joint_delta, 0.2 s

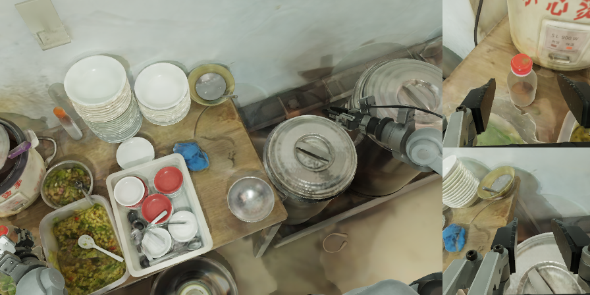R joints -148 5 119 117 120 -26 16, 548 -321 233, 81 31 -50, 12 -92 -38, 36. L joints 96 18 -43 -85 -123 12 -24, 603 664 153, 70 37 -61, 47 -88 1, 61. Camera 162 212 1280, 36 -17 -92, -42 -91 0

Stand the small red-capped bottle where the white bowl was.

R496546496504469486454501 L500500500500500500500499
